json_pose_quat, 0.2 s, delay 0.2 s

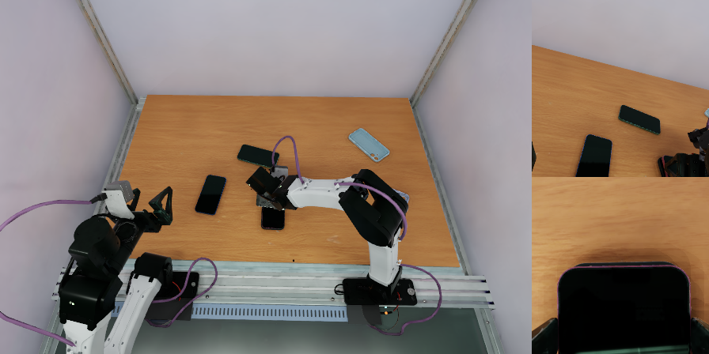R 291 -5 31, 52 6 -85, -2 -100 -9, 71. L 139 280 307, 97 -19 -18, -12 -93 35, 92. Camera -197 4 928, 53 2 -85, 3 -100 0
{"right": {"position": [0.291, -0.005, 0.031], "rotation": [0.039, -0.962, 0.020, -0.268], "gripper": 0.071}, "left": {"position": [0.139, 0.280, 0.307], "rotation": [0.176, 0.764, 0.063, 0.617], "gripper": 0.092}}

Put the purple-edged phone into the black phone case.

{"right": {"position": [0.281, -0.016, 0.025], "rotation": [-0.001, -0.968, 0.019, -0.250], "gripper": 0.060}}
